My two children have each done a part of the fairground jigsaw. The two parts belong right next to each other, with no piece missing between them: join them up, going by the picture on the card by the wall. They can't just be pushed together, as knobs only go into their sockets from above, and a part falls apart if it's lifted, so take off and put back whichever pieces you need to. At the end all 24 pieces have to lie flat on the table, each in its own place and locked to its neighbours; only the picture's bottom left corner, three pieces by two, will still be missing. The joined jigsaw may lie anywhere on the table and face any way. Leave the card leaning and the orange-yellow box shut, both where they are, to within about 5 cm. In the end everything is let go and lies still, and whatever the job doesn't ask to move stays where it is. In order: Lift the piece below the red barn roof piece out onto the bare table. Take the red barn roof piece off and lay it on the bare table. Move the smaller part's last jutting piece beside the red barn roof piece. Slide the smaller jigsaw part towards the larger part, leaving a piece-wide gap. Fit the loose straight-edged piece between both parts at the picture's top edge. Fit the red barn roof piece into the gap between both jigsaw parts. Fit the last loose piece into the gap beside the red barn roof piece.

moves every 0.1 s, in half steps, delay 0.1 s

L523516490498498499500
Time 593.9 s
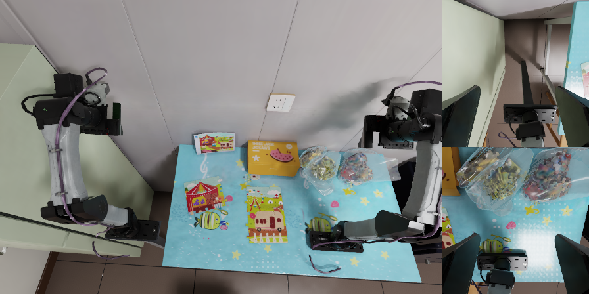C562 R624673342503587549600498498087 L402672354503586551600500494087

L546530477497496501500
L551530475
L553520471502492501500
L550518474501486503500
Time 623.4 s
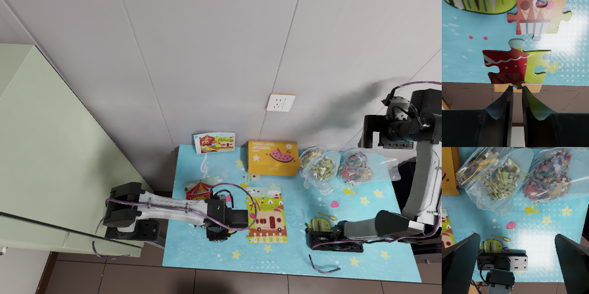C562 R624673342503587549600498498087 L495734273505600501600495505010

L483512433502498510491
L486538445502496510491
L489558460503496508491
L492572469503496508491
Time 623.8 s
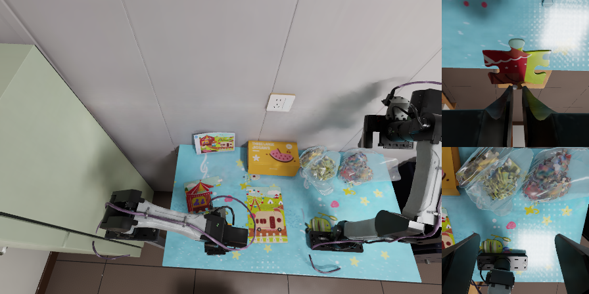C562 R624673342503587549600498498087 L494734263504600501600496503010

L495580479503496508491
L502572488503496506491
L505560491503496504491
L504554493
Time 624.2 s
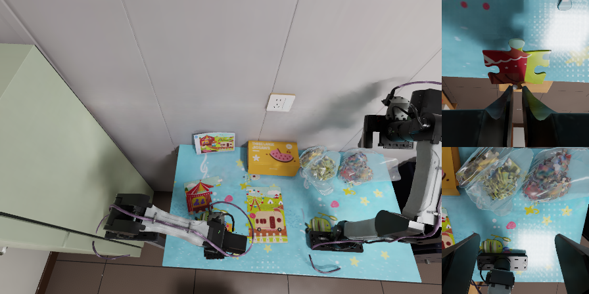C562 R624673342503587549600498498087 L492742260502600501600498503010

L499552493
L497550492502498505491
L497550494503498506491
L497542494502498505491
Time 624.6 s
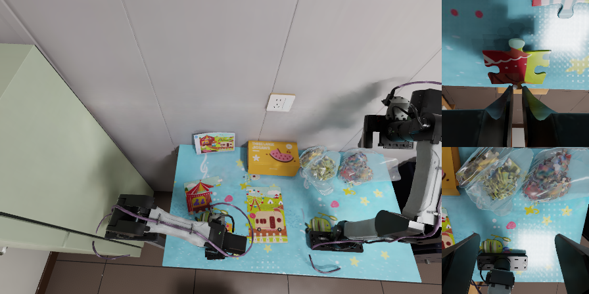C562 R624673342503587549600498498087 L493746260503600501600497503010

L495540493503498506491
L492540494503498506491
L492534494503498506491
L491530495503498506491
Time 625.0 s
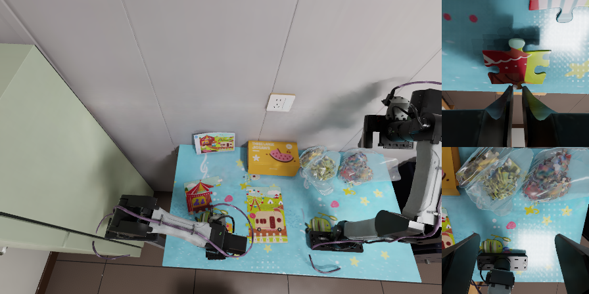C562 R624673342503587549600498498087 L494747260503600501600497503010

L491526495503498506491
L489526494503498506491
L489526494503498508491
L491526495503498506491
L492526494503498506491
L492526494503498506491
L491526495503498506491
L491526495503498506491
L491526495503498506491
L492526494503498506491
L492526494503498506491
L491524495503498506491
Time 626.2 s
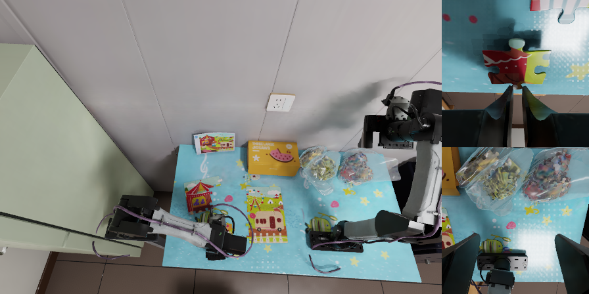C562 R624673342503587549600498498087 L494748260503600501600497504010

L492522498503498506491
L492522498503498506491
L492520498503498506491
L492520498503500506491
L492520498503500506491
L492520498503500506491
L492520498502500505491
L492520498502500505491
L492520498502500505491
L492518498502500505491
L492518498502500505491
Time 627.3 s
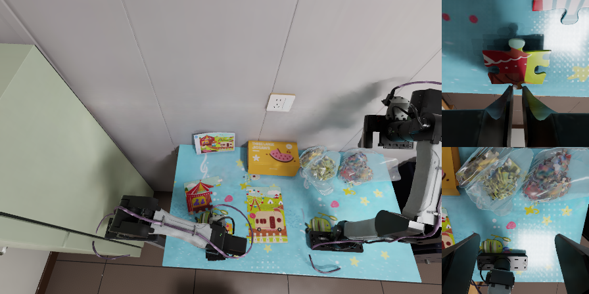C562 R624673342503587549600498498087 L493749260502600501600497504010

L494516499
L495514497
L495514497
L495514497
L495512497
L495514497
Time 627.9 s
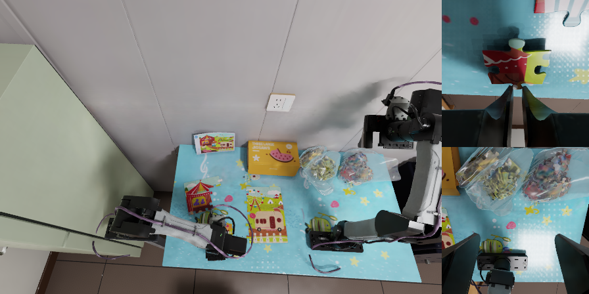C562 R624673342503587549600498498087 L493749260502600501600498504010

L494510499
L496508500
L496508498
L496506498
L496506498
L496506498
L496506498
L496506498
L498506499
L497506501
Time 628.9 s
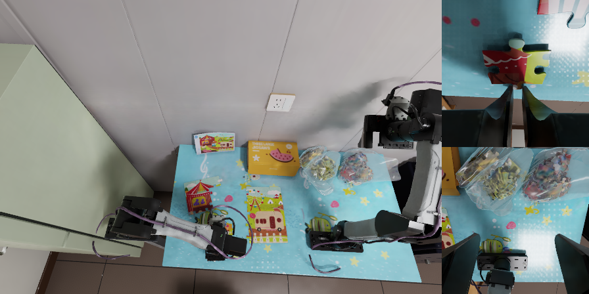C562 R624673342503587549600498498087 L493750259501600501600499504010

hold
hold
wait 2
L500500500500500500514
L500500500500500500512
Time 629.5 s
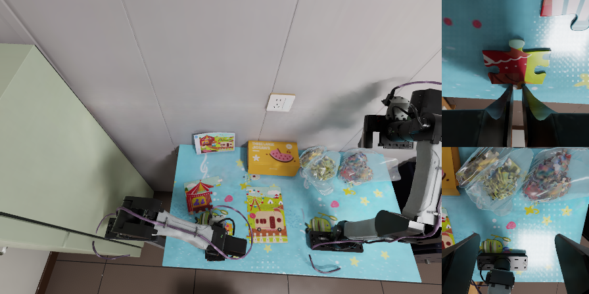C562 R624673342503587549600498498087 L492751259500600501600500504011

L500482500500500500509
L501464498
L501440498
L502416496
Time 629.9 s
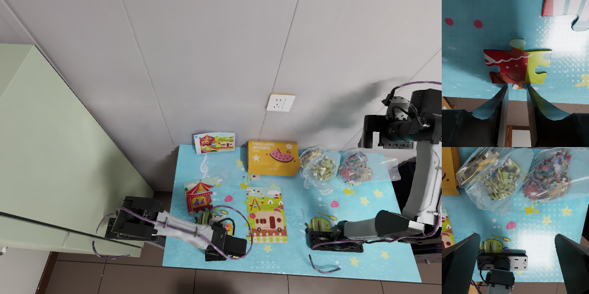C562 R624673342503587549600498498087 L492750259499600501600501504021

L502420522499512497505
L496432547499524497505
L490448571501536498509
L492456584501542498506
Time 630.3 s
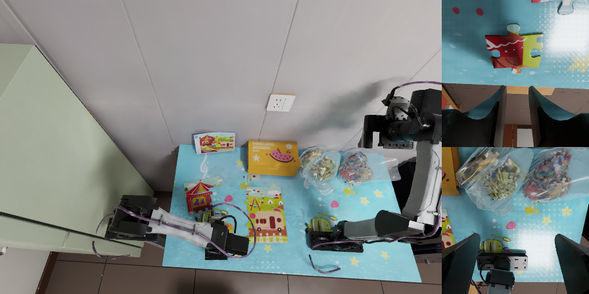C562 R624673342503587549600498498087 L493744262499600501600501499027

L496454586499550497509
L497452584498554495506
L496454586499556493509
L492458588500558496506
